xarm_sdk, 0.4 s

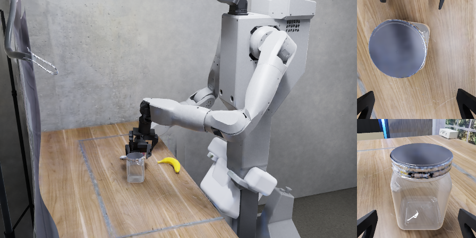R 571 -114 87, 32 93 -17, 94 -33 -1, 89. L 575 1 186, 10 -14 -99, -97 21 -13, 89. Camera 1013 1698 968, -32 -88 -34, -94 34 0
right.set_servo_cartesian([570.6, -113.6, 87.3, -177.3, -80.1, 68.2])
right.set_gripper_position(841)
left.set_servo_cartesian([575.2, 1.3, 185.7, -172.7, -6.7, -102.8])
left.set_gripper_position(844)

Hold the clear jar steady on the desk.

right.set_servo_cartesian([570.6, -113.7, 87.3, -177.4, -80.1, 68.2])
left.set_servo_cartesian([598.2, -31.0, 192.8, -177.1, -1.3, -112.0])
